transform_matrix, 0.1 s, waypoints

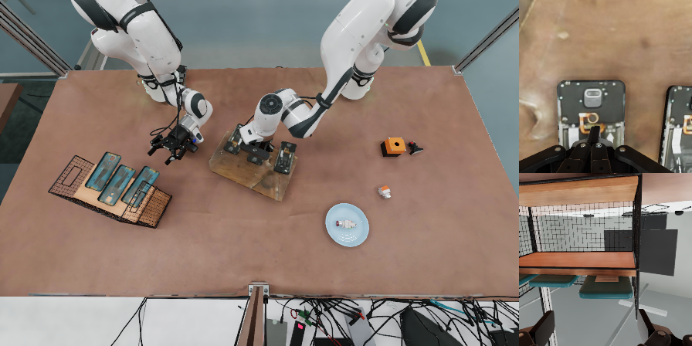R 477 -410 167, 87 -47 12, 48 88 2, 89. L 392 7 78, -6 -15 -99, -37 -91 16, 0. Camera 824 30 934, -35 -2 -94, 0 100 -2
right matrix: 0.116 0.475 0.872 0.477 -0.045 0.880 -0.473 -0.410 -0.992 0.016 0.124 0.167; gripper: 0.089
left matrix: 0.925 -0.375 -0.061 0.392 -0.380 -0.913 -0.147 0.007 -0.001 0.160 -0.987 0.078; gripper: 0.000

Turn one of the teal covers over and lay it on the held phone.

right matrix: 0.117 0.431 0.895 0.479 -0.046 0.902 -0.429 -0.402 -0.992 0.009 0.125 0.158
left matrix: 0.925 -0.375 -0.062 0.392 -0.380 -0.913 -0.147 0.008 -0.002 0.159 -0.987 0.078
